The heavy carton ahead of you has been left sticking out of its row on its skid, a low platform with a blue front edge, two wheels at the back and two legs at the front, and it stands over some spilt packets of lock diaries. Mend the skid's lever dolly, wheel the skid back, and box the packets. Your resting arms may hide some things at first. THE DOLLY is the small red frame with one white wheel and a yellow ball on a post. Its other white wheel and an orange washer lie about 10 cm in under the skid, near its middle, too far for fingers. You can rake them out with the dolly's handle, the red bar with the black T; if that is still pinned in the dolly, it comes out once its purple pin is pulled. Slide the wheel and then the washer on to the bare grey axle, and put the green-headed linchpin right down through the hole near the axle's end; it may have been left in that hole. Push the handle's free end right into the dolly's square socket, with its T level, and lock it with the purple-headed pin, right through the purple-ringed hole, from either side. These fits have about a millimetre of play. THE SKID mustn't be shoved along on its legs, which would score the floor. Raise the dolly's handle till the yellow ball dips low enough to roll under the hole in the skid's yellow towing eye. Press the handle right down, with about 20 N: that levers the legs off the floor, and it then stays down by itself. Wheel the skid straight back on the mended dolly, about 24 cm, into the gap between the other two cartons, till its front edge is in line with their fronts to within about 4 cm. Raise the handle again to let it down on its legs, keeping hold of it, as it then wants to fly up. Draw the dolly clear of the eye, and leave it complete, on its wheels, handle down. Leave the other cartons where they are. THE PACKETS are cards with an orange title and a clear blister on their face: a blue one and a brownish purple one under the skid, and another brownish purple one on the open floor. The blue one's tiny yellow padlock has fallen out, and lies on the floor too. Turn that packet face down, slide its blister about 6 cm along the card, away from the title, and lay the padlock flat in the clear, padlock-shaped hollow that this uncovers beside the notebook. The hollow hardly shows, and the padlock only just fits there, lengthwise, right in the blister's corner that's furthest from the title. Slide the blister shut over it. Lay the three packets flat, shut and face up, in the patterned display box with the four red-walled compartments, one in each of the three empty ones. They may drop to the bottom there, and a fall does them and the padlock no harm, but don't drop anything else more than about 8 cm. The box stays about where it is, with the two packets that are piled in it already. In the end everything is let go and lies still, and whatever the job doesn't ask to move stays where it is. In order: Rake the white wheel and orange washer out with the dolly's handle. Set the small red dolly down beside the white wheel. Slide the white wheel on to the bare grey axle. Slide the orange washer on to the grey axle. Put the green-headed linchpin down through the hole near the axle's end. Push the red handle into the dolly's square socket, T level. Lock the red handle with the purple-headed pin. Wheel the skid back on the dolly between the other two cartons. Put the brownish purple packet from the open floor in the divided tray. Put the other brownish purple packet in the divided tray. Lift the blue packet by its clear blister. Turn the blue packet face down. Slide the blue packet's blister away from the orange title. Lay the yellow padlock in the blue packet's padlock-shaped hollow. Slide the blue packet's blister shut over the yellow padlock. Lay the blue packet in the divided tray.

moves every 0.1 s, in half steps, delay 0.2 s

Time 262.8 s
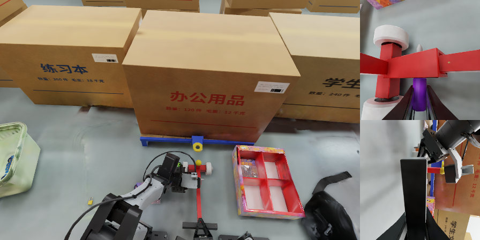C552 R519692279496523597501403524016 L515703321565573524496534406026

L498498502
L498498504
L498496504
L498498504
L485498483498508502500
L470498464496518502500
L453482479496510496500
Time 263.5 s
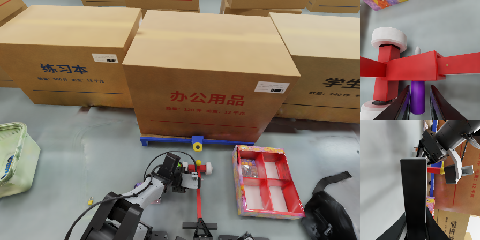C552 R519692279496523597501403524016 L515703320565573523495534406026

L438472500495498490500
L448474507495494490500
L455474525493492480518
L460478537490490473518
